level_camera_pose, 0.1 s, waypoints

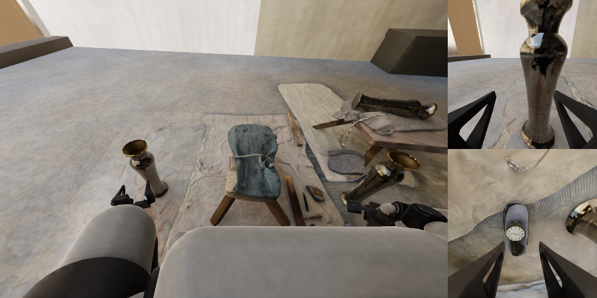R 582 657 219, 8 100 1, 44 -4 90, 53. L -354 562 338, -22 -18 96, 97 0 23, 90. Base. Camera 731, 1 71 70, 100 -1 0
R645664305508600501544496590053 L411641334478482596597500523090 B500500500

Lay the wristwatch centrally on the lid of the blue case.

R641654305506600496544501590054 L412641334478481596597499522090
